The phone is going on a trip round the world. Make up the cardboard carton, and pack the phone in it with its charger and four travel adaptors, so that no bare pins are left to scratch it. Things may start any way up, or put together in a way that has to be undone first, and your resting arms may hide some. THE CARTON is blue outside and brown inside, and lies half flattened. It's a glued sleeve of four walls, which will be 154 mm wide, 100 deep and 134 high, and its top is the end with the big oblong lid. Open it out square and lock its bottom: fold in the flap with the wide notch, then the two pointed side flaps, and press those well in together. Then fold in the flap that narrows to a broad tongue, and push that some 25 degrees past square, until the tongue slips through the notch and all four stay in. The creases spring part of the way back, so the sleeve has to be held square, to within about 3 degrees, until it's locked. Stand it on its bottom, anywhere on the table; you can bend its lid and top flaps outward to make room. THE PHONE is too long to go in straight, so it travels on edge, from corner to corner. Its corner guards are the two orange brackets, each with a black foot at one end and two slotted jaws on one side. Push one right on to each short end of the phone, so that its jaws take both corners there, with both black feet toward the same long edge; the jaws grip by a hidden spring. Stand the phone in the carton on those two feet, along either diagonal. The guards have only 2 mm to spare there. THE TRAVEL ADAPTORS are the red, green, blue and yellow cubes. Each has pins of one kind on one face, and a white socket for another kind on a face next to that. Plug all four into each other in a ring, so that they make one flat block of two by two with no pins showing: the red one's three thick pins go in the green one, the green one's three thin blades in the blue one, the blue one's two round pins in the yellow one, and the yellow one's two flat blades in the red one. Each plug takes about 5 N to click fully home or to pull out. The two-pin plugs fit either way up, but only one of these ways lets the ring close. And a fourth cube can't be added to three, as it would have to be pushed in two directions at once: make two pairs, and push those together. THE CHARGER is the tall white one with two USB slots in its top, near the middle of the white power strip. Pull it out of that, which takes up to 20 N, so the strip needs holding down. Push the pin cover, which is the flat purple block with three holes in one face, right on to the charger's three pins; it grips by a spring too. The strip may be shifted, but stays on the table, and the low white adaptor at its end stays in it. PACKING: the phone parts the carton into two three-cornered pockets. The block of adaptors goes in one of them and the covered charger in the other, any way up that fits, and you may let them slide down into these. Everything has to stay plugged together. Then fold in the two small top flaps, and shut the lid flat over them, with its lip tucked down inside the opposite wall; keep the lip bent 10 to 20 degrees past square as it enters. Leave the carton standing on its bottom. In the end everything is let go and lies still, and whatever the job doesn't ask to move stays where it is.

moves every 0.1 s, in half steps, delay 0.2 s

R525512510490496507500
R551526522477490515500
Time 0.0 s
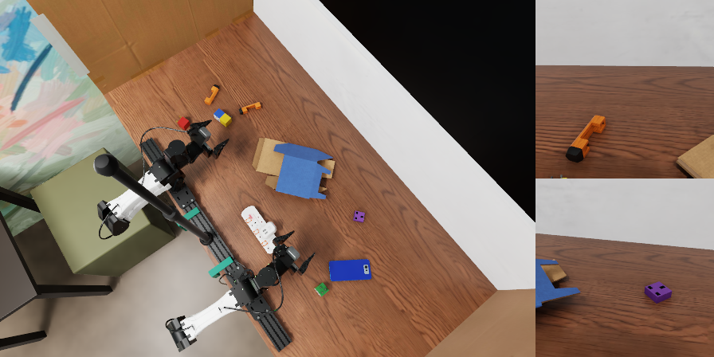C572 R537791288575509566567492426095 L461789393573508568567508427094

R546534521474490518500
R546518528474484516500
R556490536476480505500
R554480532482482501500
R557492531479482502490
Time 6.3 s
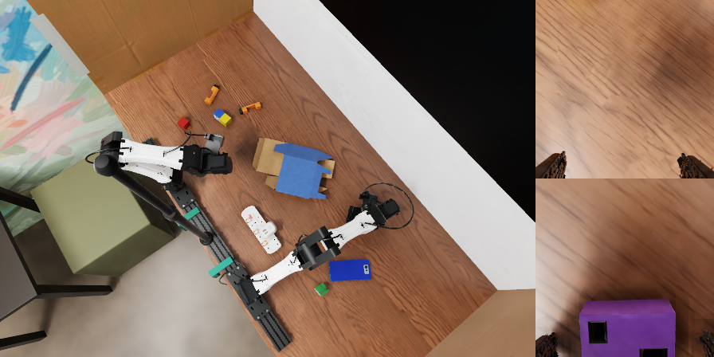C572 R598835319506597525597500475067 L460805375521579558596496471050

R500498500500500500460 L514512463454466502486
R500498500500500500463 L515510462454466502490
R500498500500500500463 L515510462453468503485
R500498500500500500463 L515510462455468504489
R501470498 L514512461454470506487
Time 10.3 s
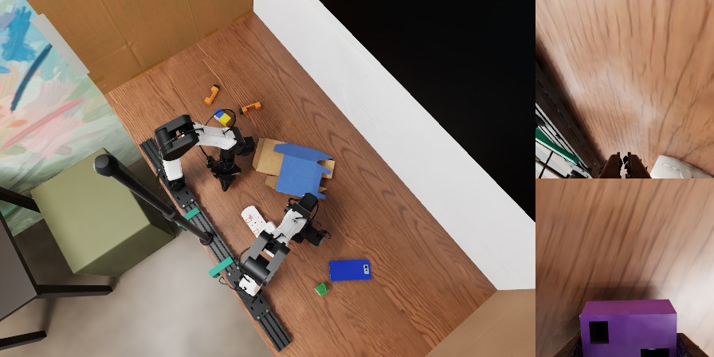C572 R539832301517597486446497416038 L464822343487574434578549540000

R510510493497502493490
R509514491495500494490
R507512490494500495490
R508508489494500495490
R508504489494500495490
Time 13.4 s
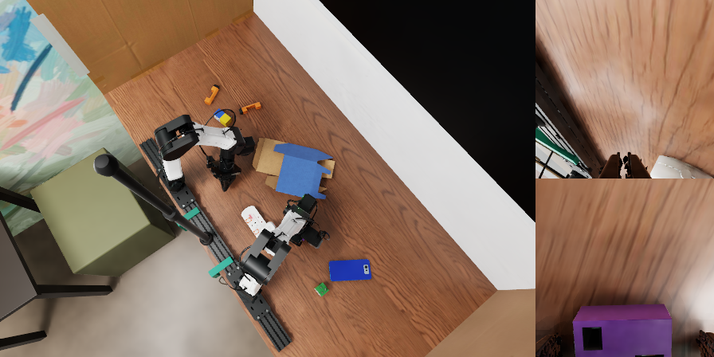C572 R540835300521597484446498416063 L464822343487574434578549540000

R494426528516504495500
R488412523518508499500
R491420523518508499500
R481440519529512508500
R465458504532518521500
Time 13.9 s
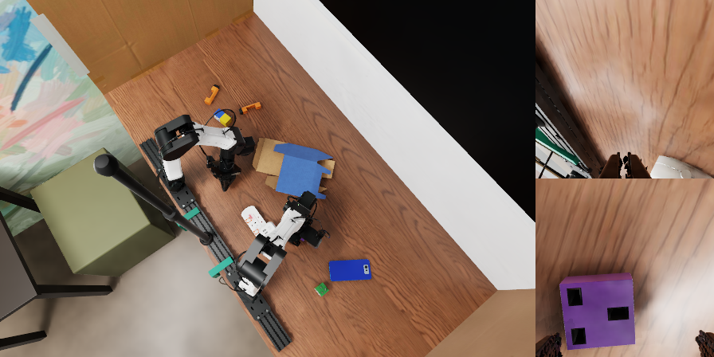C572 R537827299516597480446492416063 L464822343487574434578549540000

R448470497537522531510
R441482492537524537510
R433494491538524540513
R428496494538524540508
R428492500541524539511
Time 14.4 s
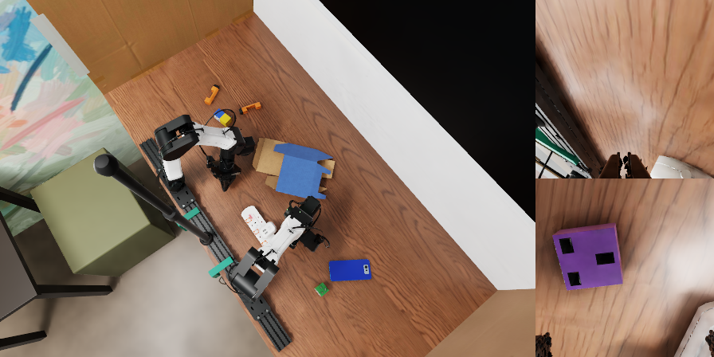C572 R531820299501600497439498421075 L464822343487574434578549540000

R431490507542524541507
R439488513543522536506
R445486514541520532500
R454482516534518527500
R462482515531516522500
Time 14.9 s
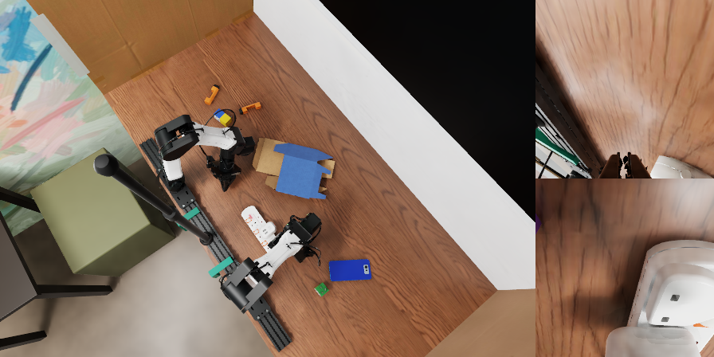C572 R519821297478596518429497429089 L464822343487574434578549540000

R468482514528514520500
R472484512525514516500
R475484511524514515500
R476484510522512514500
R479486509521512512500
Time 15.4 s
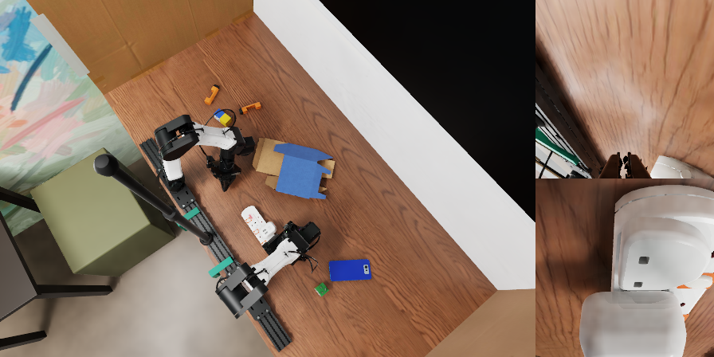C572 R513820298467589533425497434090 L464822343487574434578549540000

R481486509521510512500
R485488507516508509500
R490488507513506507500
R493488507510506503500
R496490505509506501500
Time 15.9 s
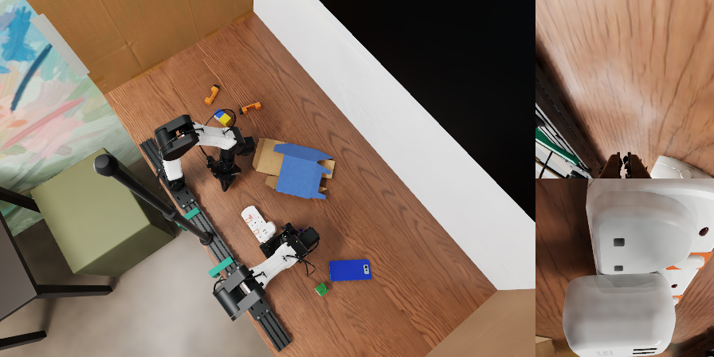C572 R510819298463583541422496437090 L464822343487574434578549540000

R496492505507506500500
R498492503507506500500
R496492502506504502500
R497496500
hold
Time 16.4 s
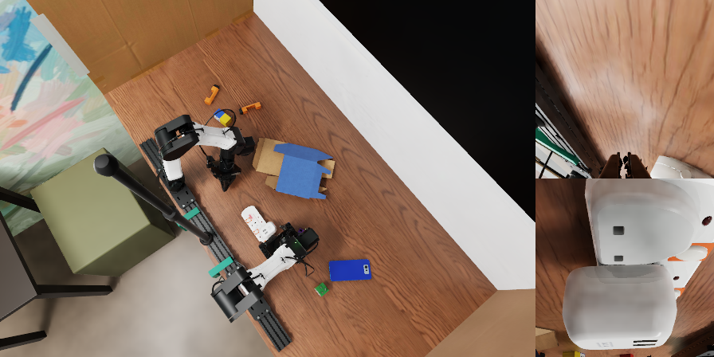C572 R509818299463582544421498438090 L464822343487574434578549540000

hold
hold
hold
R496520512
R492540524501498498500
R481548523
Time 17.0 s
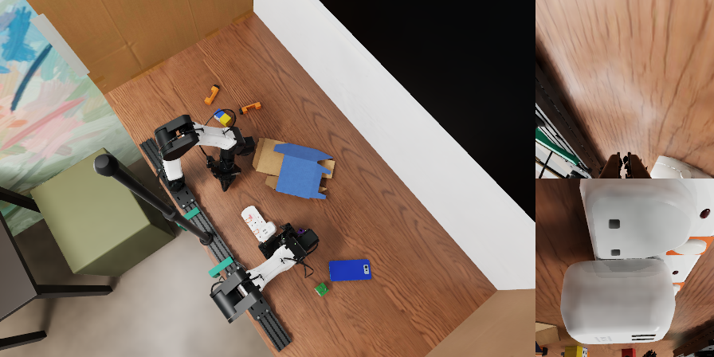C572 R509818299463581546421498439090 L464822343487574434578549540000

R470550518491498509500
R473536510491498509500
R479524505493500507500
R486516499494500505500
R488512499494498505500
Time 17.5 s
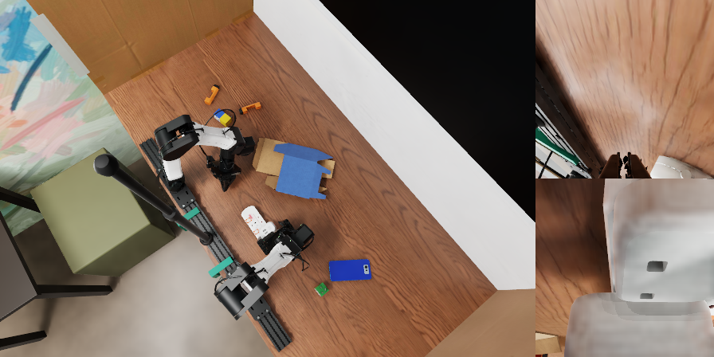C572 R508824304465580548421502439090 L464822343487574434578549540000

R491510499495498504500
R491510499495496504500
R491508499496496502500
R493508500496496502500
R494506501
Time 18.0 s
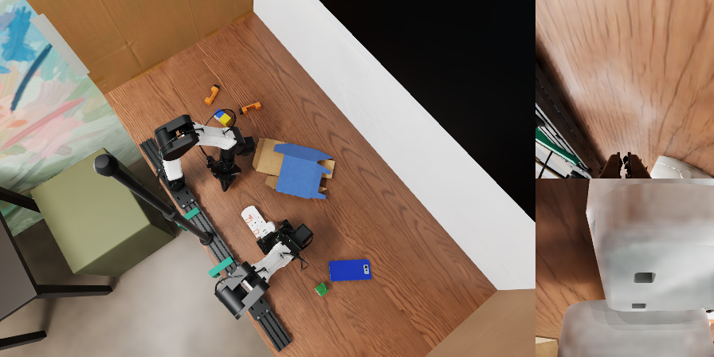C572 R507826304464580548420500440090 L464822343487574434578549540000

R497504500
R500502500498498499460
R502500501498500499460
R503500500498500499460
R503500500498500499460
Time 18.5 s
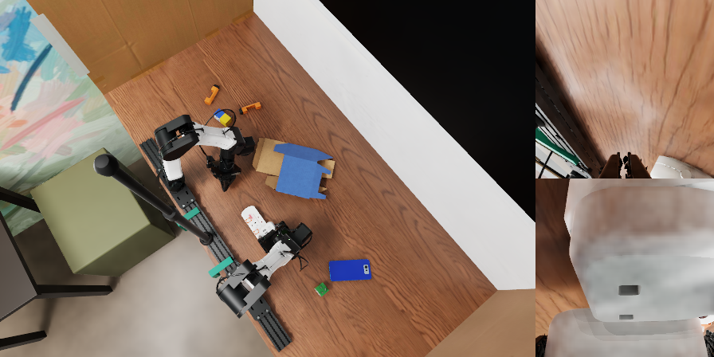C572 R506826304463581546421499439067 L464822343487574434578549540000

R503500500498500499460
R503500500498500499460
R486500519498492499490
R468498541498482499490
R456500554500476500490
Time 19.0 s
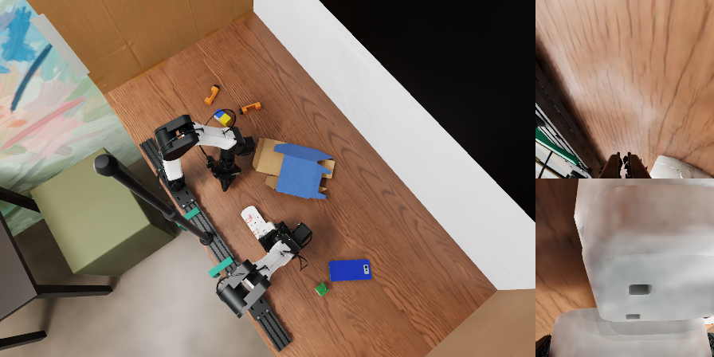C572 R506826304463581546421499439065 L464822343487574434578549540000

R455498559500476500490
R455498559500478500490
R454500560500478500490
R454500560500478500490
R454500560502478501490
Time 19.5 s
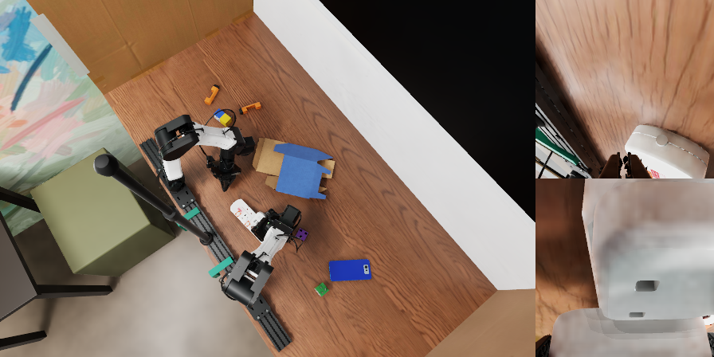C572 R496826315455581537435499424065 L464822343487574434578549540000

R452500559502476501490
R452500559502476501490
R452500559502476501490
R452500556502476501490
R466500537500484500490
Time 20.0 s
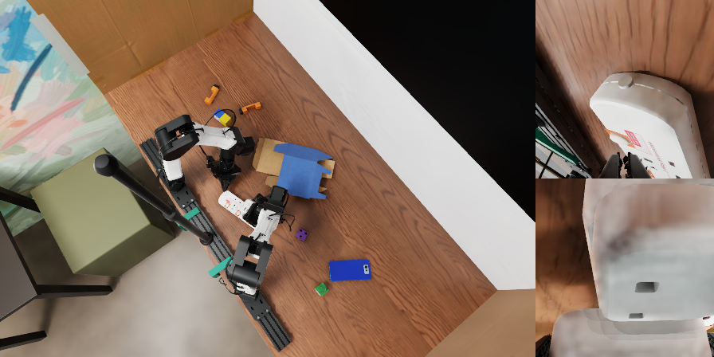C572 R486826327449581529449499414065 L464822343487574434578549540000

R472500532500486500490 L500508500
R474502528500486500490 L501514498
R480502525502488501490 L498512499
R488502513502492501490 L497518498497500500500
R495502504 L500524497
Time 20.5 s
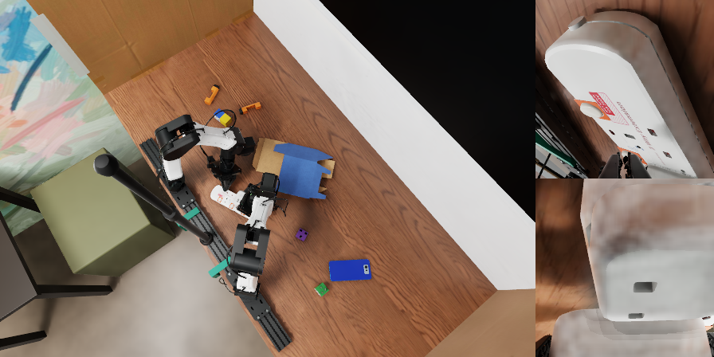C572 R480826335447582523458499409065 L464823344488575435578548540000

R496502502 L500522497
R496502502 L498516496
R496502502 L500514497
R496502502 L500510497
L498508499
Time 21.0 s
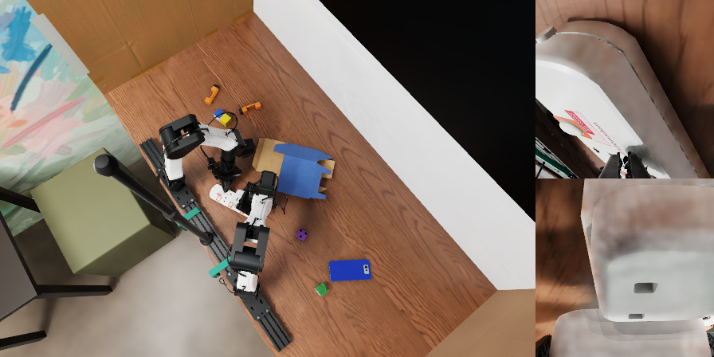C572 R479826336446581522460499408065 L464828344487575435578548540000

L497510500500502500500
L496512502
L496514502503504500500
L493514503
L492516504504504501500
L492518504506504502500
L492518504506506502500
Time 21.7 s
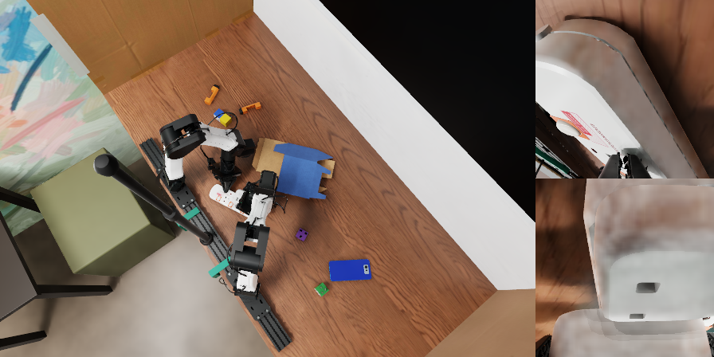C572 R479826336446581522461499408065 L464828343488574434578549540000

L491518509508506503500
L491520509509506504500
L490520510509508504500
L490522510509508504500
L492522511510508503500
L492522511510508503500
L490522510509508504500
L490522510509508504500
L490522510510508503500
L492522511510508503500
L490522510509508504500
L490522510509508504500
L492522511510508503500
L492522511510508503500
L490522510509508504500
L492522511509508504500
L490522510509508504500
L492524514510506503500
L491528519513506502500
L491528519513506502500
L490528517513506502500
L490528517513506502500
L490528517513508502500
L490528517513508502500
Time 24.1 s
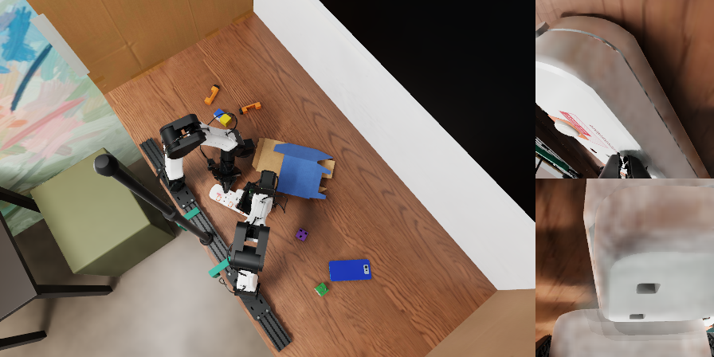C572 R479826336446581522461499408065 L464828343489573432578549540000

L490528517515508503500
L490528517515508503500
L490528517515508503500
L490528517515508503500
L490528517515508503500
L490528517513508502500
L490528517513508502500
L490528517515508503500
R497498500504500501490 L490528517515508503500
R496494502510498500490 L490528517515508503500
R496490502516498499490 L490528517515508503500
R496488502520498500490 L490528517513508502500
R495486504523498499490 L490528517513508502500
R495486504523498499490 L490528517515508503500
R495486504523498499490 L490528517515508503500
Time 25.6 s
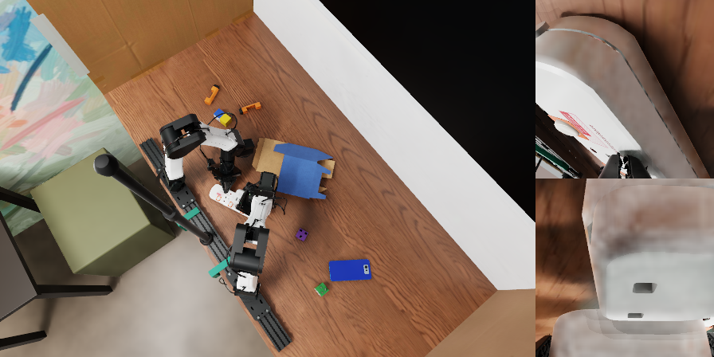C572 R479826336447581525461502408065 L464828343490573432578549540000

R495486504521496498490 L490528517515508503500
R495484504521496498490 L490528517515508503500
R496482505524494498490 L490528517513508502500
R495478506521494498490 L490528517513508502500
R495476506521494498490 L490528517515508503500
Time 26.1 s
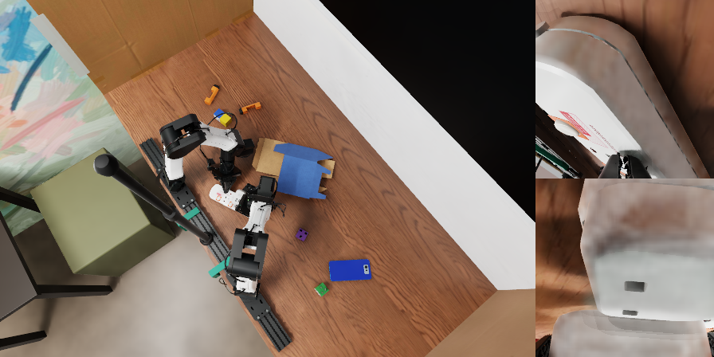C572 R479826336448579532459509409065 L464828343490573432578549540000

R495476506520494497490 L490528517515508503500
R495474506518494499490 L490528517515508503500
R495474506518494499490 L490528517515508503500
R495474506517494497490 L490528517515508503500
R496476505504494501490 L490528517515508503500
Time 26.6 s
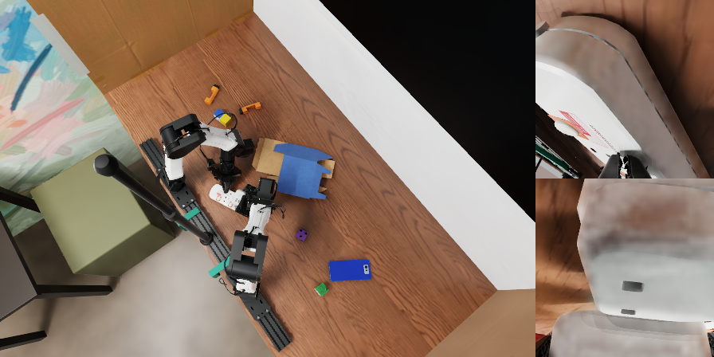C572 R478826336448578534459512409065 L464828343490573432578549540000

R496478505490494503490 L490528517515508503500
R499476509482494504490 L490528517515508503500
R499474509481496506490 L491528519515508503500
R500474507492496504490 L490528520515510503500
R498472506 L489528519515510503500
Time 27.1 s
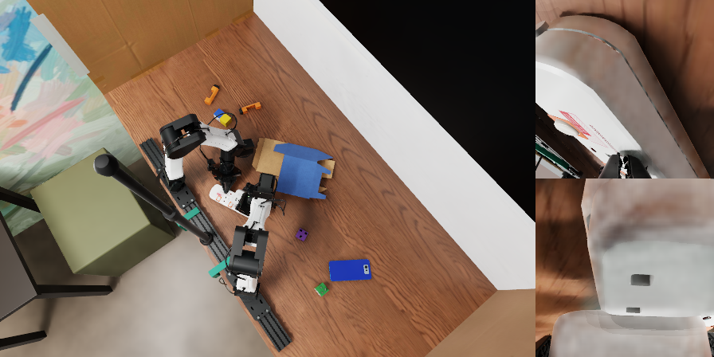C572 R479826336447581525460502408065 L465828343490572432578548540000

R496472505505498504490 L489528519516510505500
R496472505505500504490 L489528519516510505500
R496472505506500505490 L489528519516510505500
R496472505506500505490 L488528521516510505500
R496474505505500506490 L488528521516510505500
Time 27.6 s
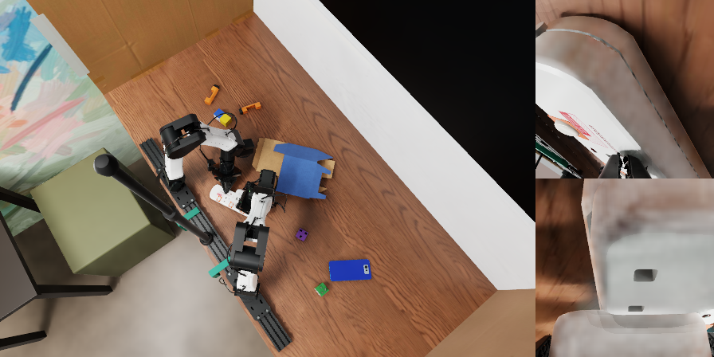C572 R479826336447583521461499408065 L465828343491572431578548540000

R496474505506500505490 L488528521516510505500
R495476506506500505490 L488530521516510505500
R495478506506500505490 L488530521516510505500
R495478506506500505490 L488530521518510506500
R495480506506500505490 L486530522518510506500
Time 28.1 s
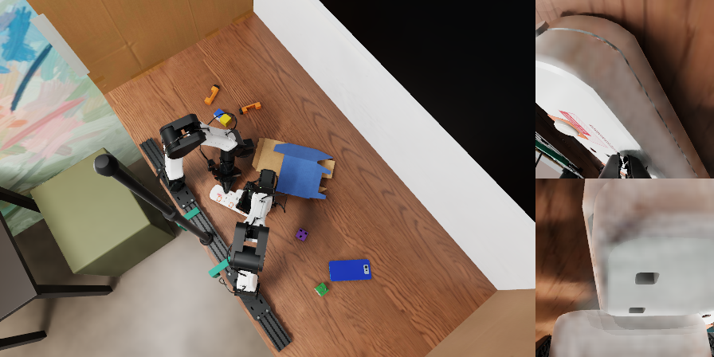C572 R479826336448583520461498408065 L465828342491572431578548540000

R494482508506500505490 L486530522518510506500
R496484509506500505490 L487532525519512504500
R496486509506500505490 L487532525521512505500
R496486509506500505490 L487532525521512505500
R495486506505500506490 L487532525521512505500
R494488505505500506490 L487532525521512505500
R493490507504498505490 L487532525521512505500
R494490505504498505490 L487534525521512505500
R494490505504500505490 L487534525521512505500
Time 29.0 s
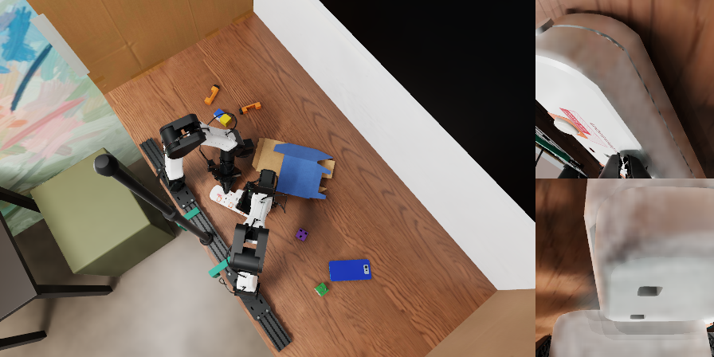C572 R479824336448583520461498408065 L465827342491571430577549540000

R495492506 L487534525521512505500
R496492505 L487534525521512505500
R496494505 L487534525521512505500
R496494505 L487534525521512505500
R496496505 L487534525522514504500
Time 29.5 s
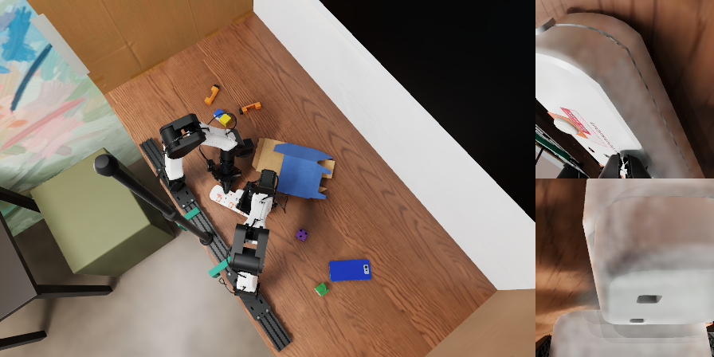C572 R479824336447582520461498408065 L465827342492571430577549540000

R496496505 L487534525522514504500
R496496505 L487534525522514504500
R496496505 L487536525522514504500
R496496505 L487536525522514504500
R496496505 L487536525522514504500
R498496503 L487534525522512504500
R496496505 L487536525522512504500
R498496503 L487536525522514504500
R498498503 L487536525522514504500
R498498503 L487536525522514504500
R496506502 L490526520518510503500
R496514502 L492518514513508502500
R496522499 L495510511509506501500
R495530494497498500490 L498502503504504501500
R494530491 L503498500510504500500
R495530489493498500490 L511494495514506498500
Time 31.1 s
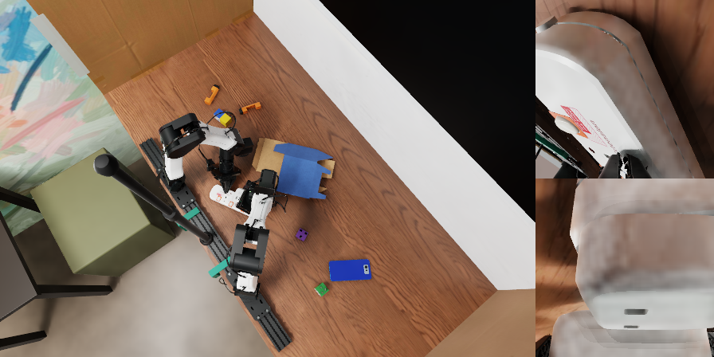C572 R479824337446581523461500408065 L465827343492571430576550542000

R497532488491500499490 L518496499530506500500
R501534486491500496490 L526498499540506502500
R503534485491500496490 L529498501539504501500
R502534484491500496490 L529498504534500500500
R502534484491500496490 L529502504522500496500
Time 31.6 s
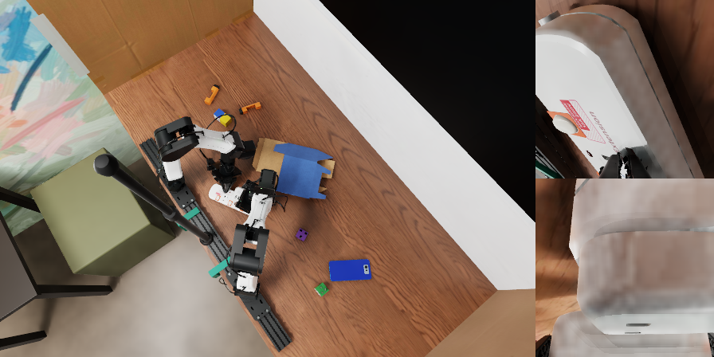C572 R478823338445580524462501408065 L464827343487580441577546545000

R502536484489500495490 L529506504515500493500
R503534482488500496490 L529510504509500491500
R502532484488500496490 L526512504507502490500
R502530484490500497490 L525514506507504490500
R499528484490500497490 L521514505507504493500
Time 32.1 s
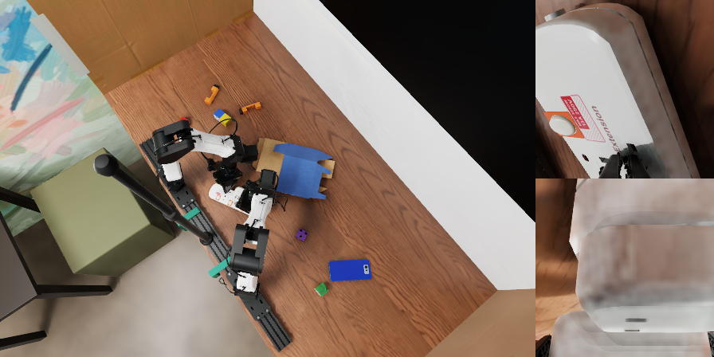C572 R478823338445580525462502408065 L465827343484584449574544550000

R499522484491500499490 L514514505508504496500
R499520484491500499490 L510516507508504496500
R501516486491500499490 L509516509508504499500
R501514488494500498490 L503518510510504500500
R503510490494500498490 L500518510509506501500
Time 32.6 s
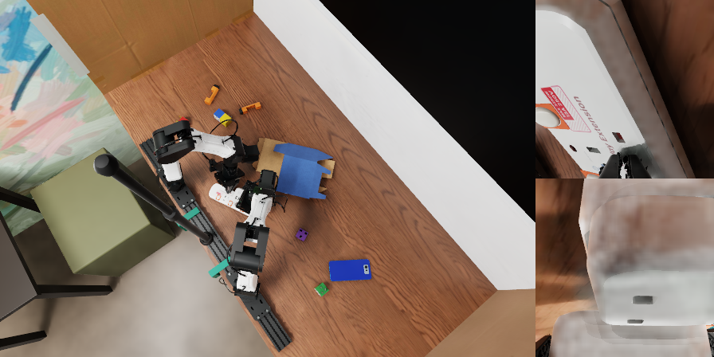C572 R478825338445580523462501408065 L467828343487585449576541550000

R503510490 L499518512512506501500
R501508491 L498520513512506501500
R501508491 L498522513513506502500
R503508492 L498522513513506502500
R502506494 L497522515513506502500
R504506495 L497520515513506502500
R504506495 L497520515513506502500
R504504495 L497520515513506502500
R504504495 L497520515513506502500
R502504497 L497520515513506502500
R502504497 L497520515513506502500
R502504497 L497520515513506502500
R502504497 L497520515513506502500
R502504497 L497520515513506502500
R502504497 L497520515513504502500
R502504497 L497520515513506502500
R502504497 L497520515513506502500
R502504497 L497520515513506502500
R502504497 L493524517512504504500
R502504497 L489528519514504505500
R502504497 L489528519514504505500
R502504497 L487528518513504507500
R502504497 L487530518513504507500
R502504497 L487530518513504507500
R502504497 L487530518513504507500
R502504497 L487530518513504507500
R502504497 L487530518513504507500
R502502497 L487530518513504507500
R502502497 L487530518513504507500
L487530518513504507500
L487530518513504507500
L487530518513504507500
L487530518513504507500
L487530518513504507500
L487530518513504507500
L487530518513504507500
R500500500504500498490 L487530518513504507500
R499496502510500497490 L487530518513504507500
R499492502514500498490 L487530518514504505500
R498488503518500499490 L487530518515504506500
R499488504520500497490 L486530519515504506500
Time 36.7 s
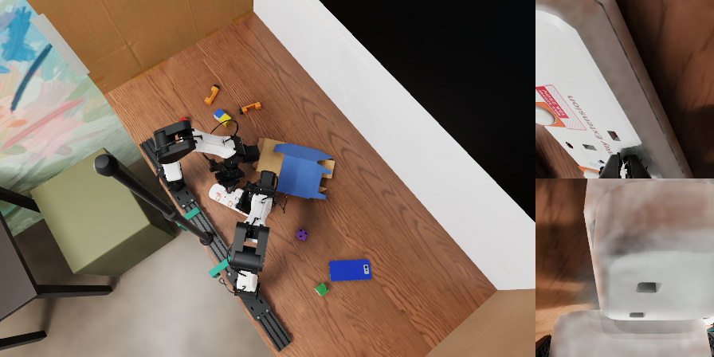C572 R478826337445580523462501408064 L467828343487585449576541550000

R498486506520498497490 L486530519515506506500
R498486506517498497490 L486530519515506506500
R498486506517498497490 L486530519515506506500
R498484506520498497490 L486530519515506506500
R499482509522496496490 L486530519515506506500
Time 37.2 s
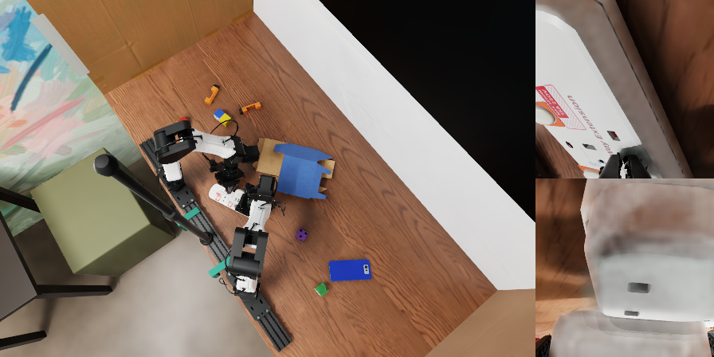C572 R478826336447579531461509408064 L467828342488585448576542550000

R499478509520496497490 L486530522517506507500
R497476510520494497490 L486530522517506507500
R499476512517494497490 L485530524517506507500
R498474513517494497490 L485530524518506506500
R499474514517494497490 L487532525520506507500
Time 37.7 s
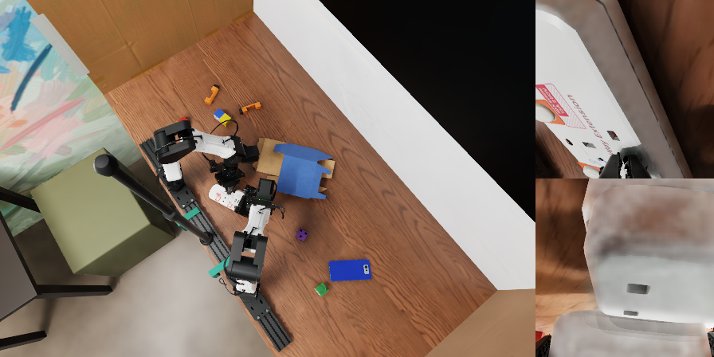C572 R478826336448578534460513409064 L468828342488584447576542550000

R498472516517494497490 L484532525520506507500
R498472516517494497490 L486532527520506507500
R498472516517494497490 L486532527520506507500
R500472517517494497490 L484532525520506507500
R500472517517494497490 L486530527520506507500
R498474516516496499490 L486532527520508507500
R498474516516496499490 L484532528520508507500
R498476516513496499490 L484532528521508508500
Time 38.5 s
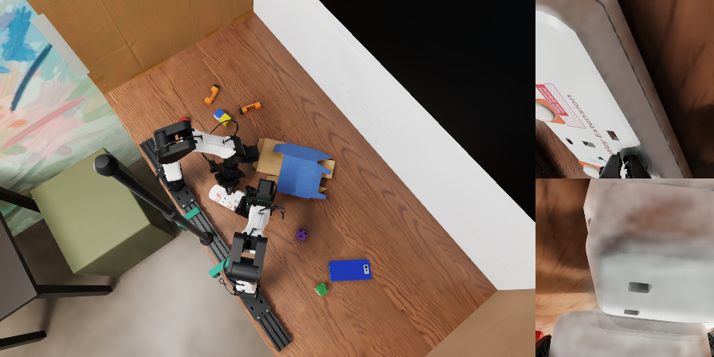C572 R478825335448578535460514409064 L468828341489584446576542550000

R497476518512496501490 L483532530521508508500
R497476518512498501490 L483532530521508508500
R497478518510498503490 L483532530521508508500
R497478518510498503490 L485532531521508508500
R498478516510498503490 L483532530523508509500
R498478516509498501490 L483534530521508508500
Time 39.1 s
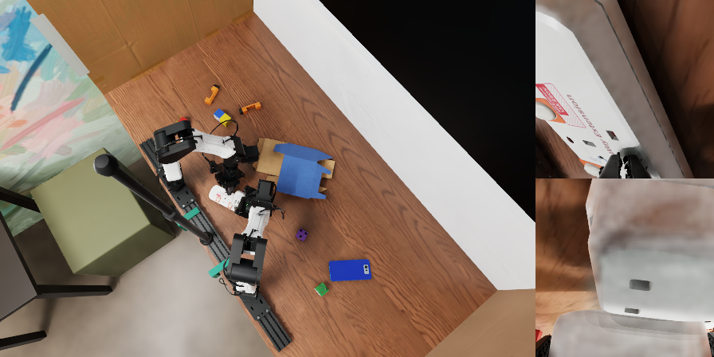C572 R478825335449578535462516409064 L468828341489583446576543550000

R497480515508500503490 L485534531521508508500
R497480515508500503490 L483534530523508509500
R497480515508500503490 L483534530524508508500
R498482513506500505490 L483534530524508508500
R498482513506500505490 L483534530524508508500
R498482513506500505490 L483534530521508508500
R498482513505500504490 L483534530521508508500
R498484513505500504490 L483534530521508508500
R496484512505500504490 L484534528523508509500
R497484510505500504490 L484534528524508508500
R497486510 L484534528523508506500
R497486510 L483534530523508506500
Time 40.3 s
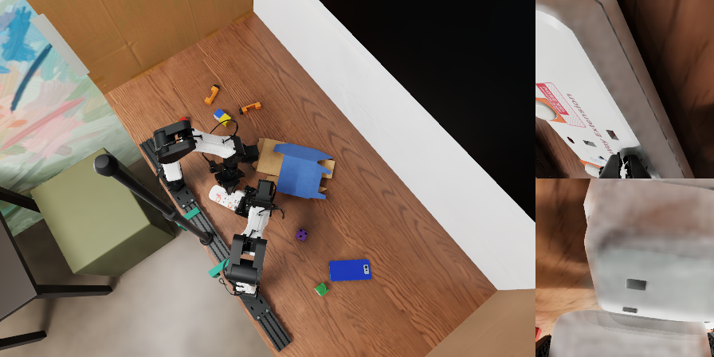C572 R478825335449578536463517409064 L468827341489583445575543550000

R497488510 L484534528521510508500
R497490508 L484534528521510508500
R498492506 L484534525521508508500
R498496506 L484534525521508508500
R498498503496504505490 L484534523519508509500
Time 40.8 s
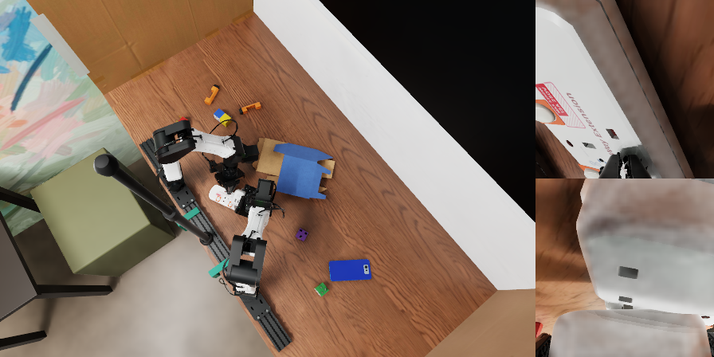C572 R478824336449578537463519409064 L468828342489584446575542550000

R503528485487506501490 L486530519517508507500
R504562471474508498490 L495532511518514503500
R505572469472508497490 L494530505515514503500
R505572469472508497490 L494530505513514502500
R505572469472508497490 L494528505513514502500
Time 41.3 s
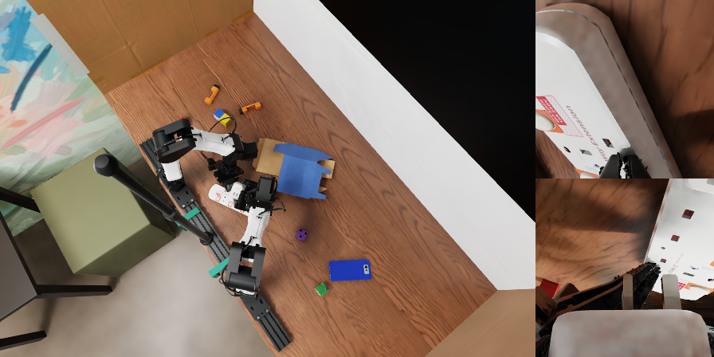C572 R477814341445571545465529411065 L467828345488585448573543554000

R505572469472508497490 L494528505513514502500
R505572469472508497490 L494530505513514502500
R505572469471508496490 L494530505513514502500
R505574469471508496490 L494530505513514502500
R505574469471508496490 L494528505513514502500
R500500500500500500490 L494528505515514503500
L494530505513514502500
R498506499 L494530505513514502500
R500552490487502498490 L496532505513514502500
R510646463456512493490 L499532504516516499500
R520702448434520489490 L495530504513514502500
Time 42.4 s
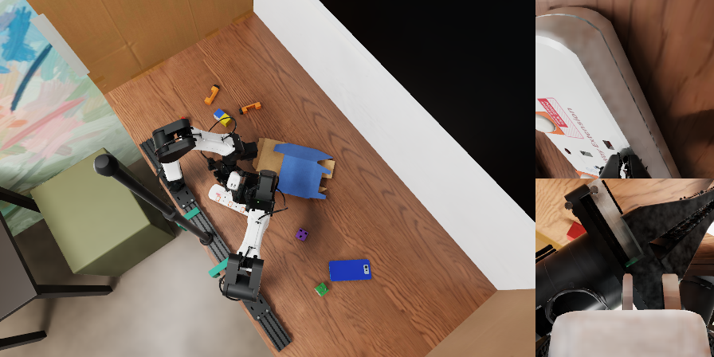C572 R475794347439555557469549419065 L466828345488585449573543554000

R528702444431524487490 L489528502511512505500
R532694442432524485490 L486526499510510507500
R532694442433524486490 L486526499508510506500
R532692442433524486490 L484526501508510506500
R532694442432524485490 L486524499508510506500
R533678447437524484490 L486524499508510506500
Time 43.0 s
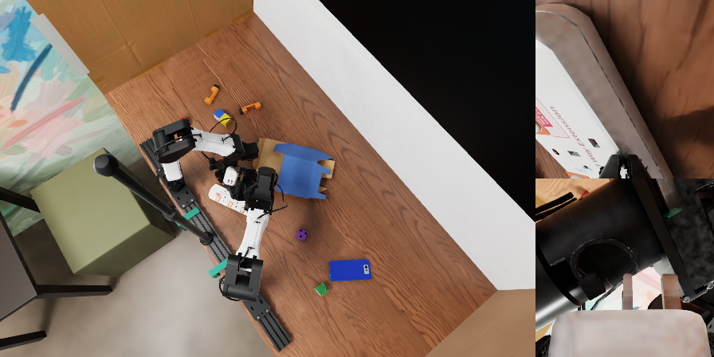C572 R473793348435551556471552420065 L468829345489586451574540554000

R535650459450524481490 L486526499508510506500
R538648461452524478490 L486524499509510509500
R540646462453524476490 L484524498509510509500
R540646462453524476490 L486524499508510506500
R540646462453524476490 L486524499508510506500
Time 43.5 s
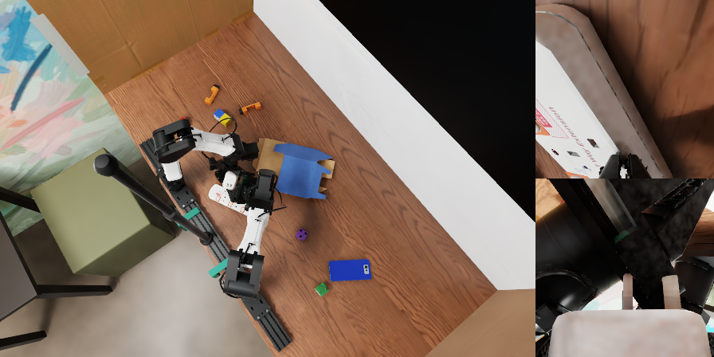C572 R472797346432552552470545416064 L468829345489586451575540553000

R540646462453524476490 L486524499507510507500
R540646462453524476490 L486524499507510507500
R540646462453524476490 L486524499509510509500
R540646462453524476490 L486524499510510507500
R540646462453522476490 L486524499507510507500
R540646462453522476490 L486524499507510507500
R500500500500500500490 L500500500500500500500
hold
R504508501
R513524502494508491490
R519538504489510487490
R519540504489512487490
R519538504489512487490
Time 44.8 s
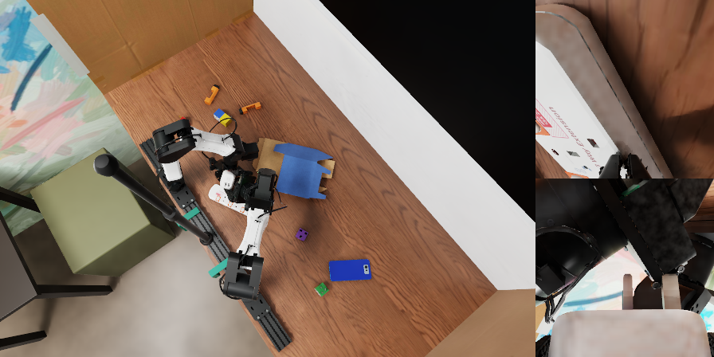C572 R469793345428547551471546416064 L468829345489587451575540553000

R518536503491510489490
R513532502491508491490
R508528499492506494490
R505524496494502498490
R501518496
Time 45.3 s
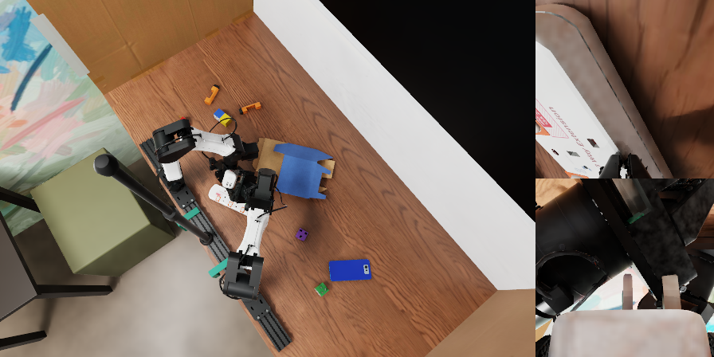C572 R472795347432551553470546417064 L468829345489587451575540553000

R499512494
R498506496
R498506496
R500506497
R500504497
